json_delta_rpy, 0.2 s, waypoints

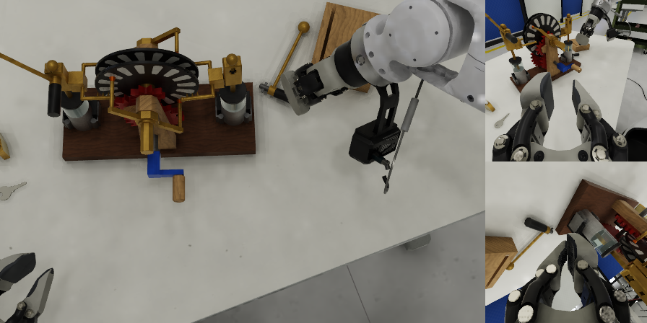R 543 -122 77, 17 57 -80, -27 81 52, 0. L 389 231 169, 58 -82 3, -82 -58 0, 25. Camera 204 50 925, 30 -9 -95, -29 -96 0

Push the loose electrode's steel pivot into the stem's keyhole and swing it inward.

{"right": {"position": {"x": 3.6, "y": -4.2, "z": 3.3}, "rotation": {"roll": -6.4, "pitch": -2.7, "yaw": 6.6}}, "left": {"position": {"x": 0.0, "y": 0.2, "z": 0.2}, "rotation": {"roll": 0.1, "pitch": 0.0, "yaw": -0.1}}}
